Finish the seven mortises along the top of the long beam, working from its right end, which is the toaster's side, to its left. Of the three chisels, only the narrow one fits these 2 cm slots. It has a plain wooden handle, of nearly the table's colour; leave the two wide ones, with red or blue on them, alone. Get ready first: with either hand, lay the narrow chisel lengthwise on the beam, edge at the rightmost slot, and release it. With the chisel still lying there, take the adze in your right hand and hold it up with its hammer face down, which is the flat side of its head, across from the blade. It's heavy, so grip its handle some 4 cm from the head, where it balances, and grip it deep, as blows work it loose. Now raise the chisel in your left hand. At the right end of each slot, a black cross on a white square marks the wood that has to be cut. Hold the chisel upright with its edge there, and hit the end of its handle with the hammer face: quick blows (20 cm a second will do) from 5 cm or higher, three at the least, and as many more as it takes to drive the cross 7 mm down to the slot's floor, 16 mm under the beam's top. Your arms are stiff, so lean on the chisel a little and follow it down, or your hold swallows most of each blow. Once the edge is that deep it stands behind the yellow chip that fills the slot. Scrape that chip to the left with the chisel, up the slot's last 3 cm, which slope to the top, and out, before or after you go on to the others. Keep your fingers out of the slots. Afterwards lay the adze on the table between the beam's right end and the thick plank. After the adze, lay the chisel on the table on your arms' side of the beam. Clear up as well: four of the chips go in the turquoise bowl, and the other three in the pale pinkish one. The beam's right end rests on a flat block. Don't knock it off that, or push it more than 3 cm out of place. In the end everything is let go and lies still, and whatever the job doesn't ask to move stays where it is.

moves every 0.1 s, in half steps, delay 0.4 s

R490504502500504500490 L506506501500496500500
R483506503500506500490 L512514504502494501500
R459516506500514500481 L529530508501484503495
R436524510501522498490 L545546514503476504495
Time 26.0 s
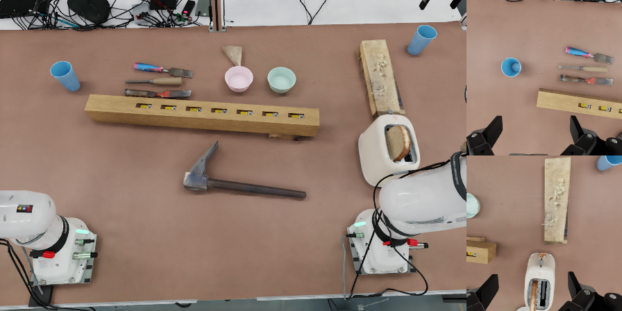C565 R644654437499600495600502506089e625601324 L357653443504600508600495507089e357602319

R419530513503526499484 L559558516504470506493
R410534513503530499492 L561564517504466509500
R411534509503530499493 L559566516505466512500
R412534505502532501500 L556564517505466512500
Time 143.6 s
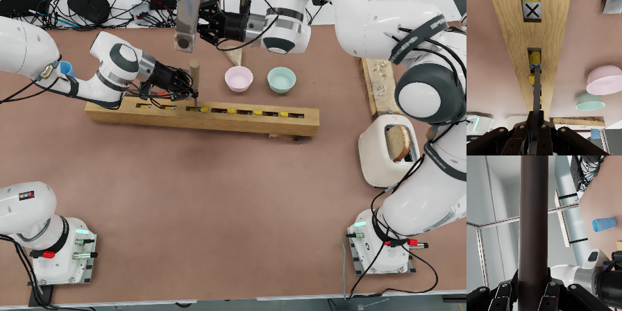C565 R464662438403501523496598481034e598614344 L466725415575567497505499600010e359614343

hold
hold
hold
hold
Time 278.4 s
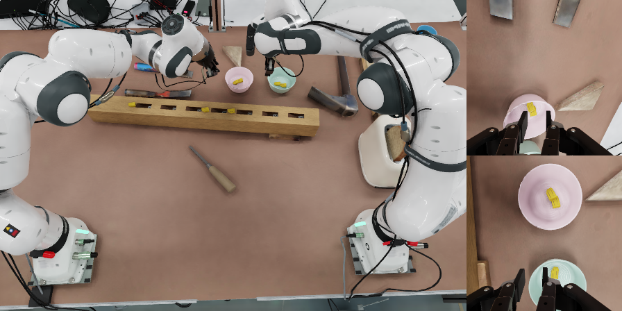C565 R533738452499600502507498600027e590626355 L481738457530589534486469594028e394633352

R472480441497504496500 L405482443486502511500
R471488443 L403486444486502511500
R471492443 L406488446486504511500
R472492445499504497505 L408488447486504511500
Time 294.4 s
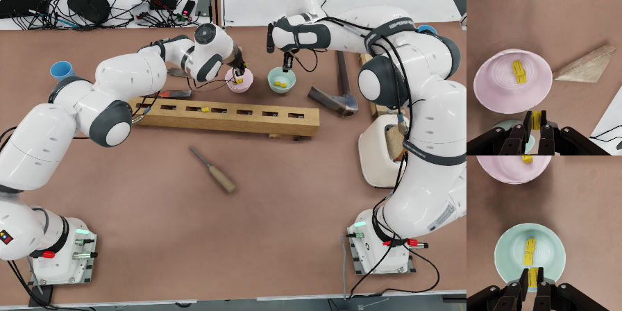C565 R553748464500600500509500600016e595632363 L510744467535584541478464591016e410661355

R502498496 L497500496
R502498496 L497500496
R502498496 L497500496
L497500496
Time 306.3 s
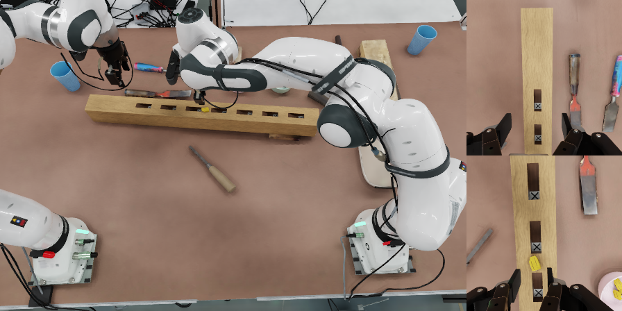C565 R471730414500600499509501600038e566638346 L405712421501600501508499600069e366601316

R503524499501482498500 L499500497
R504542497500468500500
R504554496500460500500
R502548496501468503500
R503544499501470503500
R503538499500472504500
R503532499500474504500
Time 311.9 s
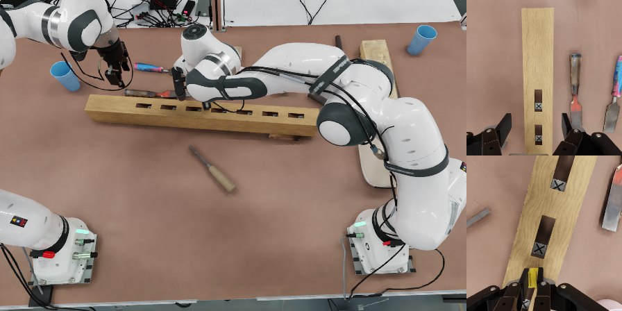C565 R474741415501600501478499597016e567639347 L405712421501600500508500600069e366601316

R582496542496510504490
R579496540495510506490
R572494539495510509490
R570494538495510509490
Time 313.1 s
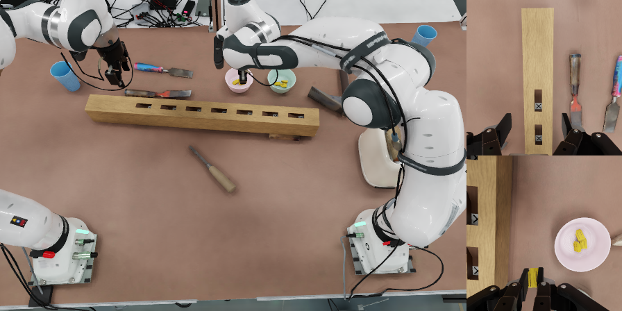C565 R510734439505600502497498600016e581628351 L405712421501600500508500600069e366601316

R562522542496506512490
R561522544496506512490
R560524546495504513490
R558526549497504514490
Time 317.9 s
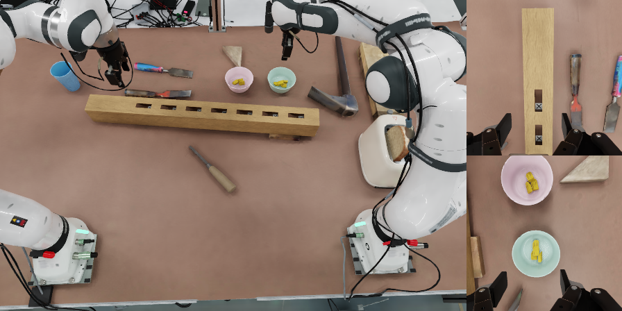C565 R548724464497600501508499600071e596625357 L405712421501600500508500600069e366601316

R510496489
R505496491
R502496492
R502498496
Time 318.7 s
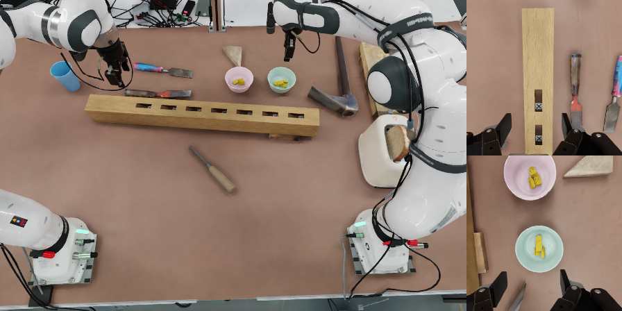C565 R550724462499600499509501600071e596623356 L405712421501600500508500600069e366601316

R499502506
R499502506
R497502505
R497502505
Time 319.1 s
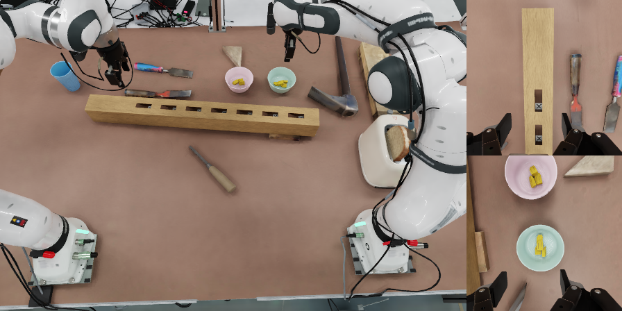C565 R551724461500600499509501600071e596623356 L405712421501600500508500600069e366601316

R497502505
R497502505
R498502504
R498502504
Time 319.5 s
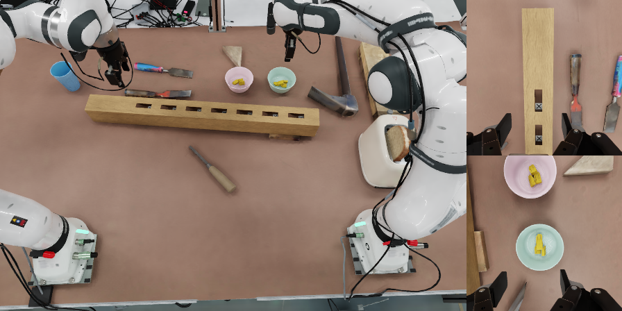C565 R551724462500600500509500600071e596623356 L405712421501600500508500600069e366601316

R498502504
R499502502
R499502502
R499502502
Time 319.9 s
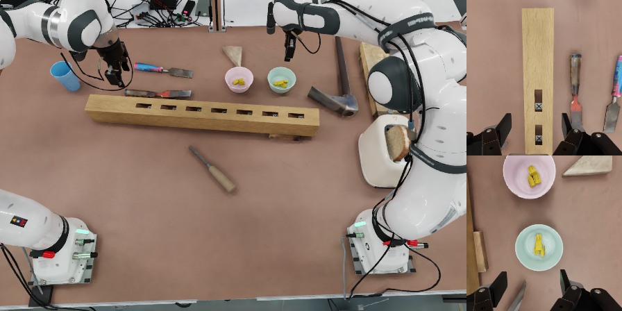C565 R551723462500600500509500600071e596623356 L405712421501600500508500600069e366601316

R499502502
hold
hold
hold
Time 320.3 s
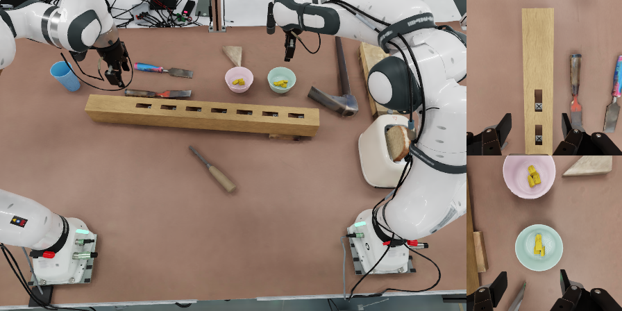C565 R551724462500600500509500600071e596623356 L405712421501600500508500600069e366601316

hold
hold
hold
hold
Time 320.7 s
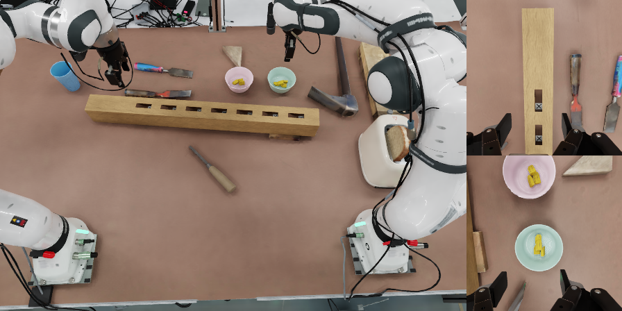C565 R551724462500600500509500600071e596623356 L405712421501600500508500600069e366601316

done
